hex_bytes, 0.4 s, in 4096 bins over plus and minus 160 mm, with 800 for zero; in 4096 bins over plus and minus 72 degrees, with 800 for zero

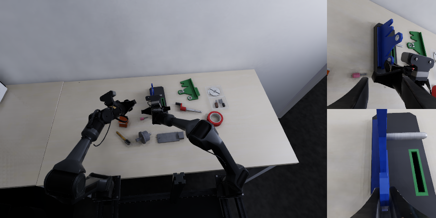R -58 935 612, -10 70 70, 99 0 15, 8. L -179 760 510, 32 64 70, 84 -54 11, 39. Camera 1005, -1 84 54, 100 1 0

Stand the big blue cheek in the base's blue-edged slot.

8117FF7F47FF808801CB78008008008008008009E0
